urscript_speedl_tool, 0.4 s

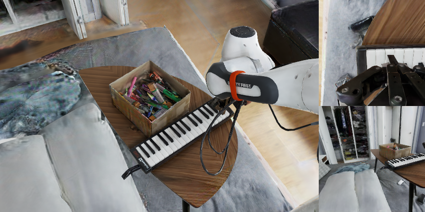R 227 891 702, 0 100 -1, -81 -1 -59, 0. Camera 973, 1 78 63, 100 -1 0

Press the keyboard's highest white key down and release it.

speedl(in_tool([0.001, -0.029, 0.003, 0.00, 0.00, 0.01]), a=5)
rq_move(255)
